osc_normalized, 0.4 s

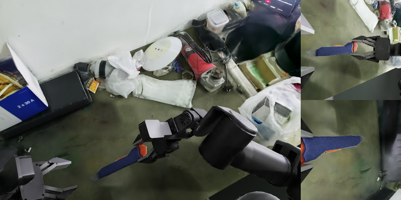R 312 -13 100, 12 70 -71, 99 -16 1, 44. L 316 181 189, -5 -71 -70, -100 7 0, 56. Camera 159 32 784, 39 -20 -90, -45 -89 0

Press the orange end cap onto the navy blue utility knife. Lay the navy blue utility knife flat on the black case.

[0.000, 0.000, 0.000, 0.000, 0.000, 0.000, 1.00, 0.008, 0.116, 0.062, 0.006, -0.002, 0.003, -0.05]
